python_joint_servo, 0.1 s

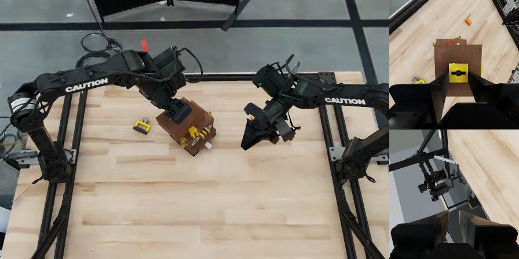R joints -33 86 49 -19 -69 -127, 23 -115 197, -69 66 -29, 0 -41 -91, 14. L joints 26 100 87 -57 14 -19, 134 82 183, -7 -40 -91, -72 -62 33, 36. Camera -309 19 1022, 42 1 -91, -1 -100 -1
right.servo_j([-0.569, 1.502, 0.850, -0.334, -1.211, -2.218])
right.gripper.move(0.014)
left.servo_j([0.460, 1.738, 1.514, -0.993, 0.236, -0.336])
left.gripper.move(0.036)

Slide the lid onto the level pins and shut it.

left.servo_j([0.458, 1.736, 1.498, -0.974, 0.228, -0.376])
left.gripper.move(0.000)
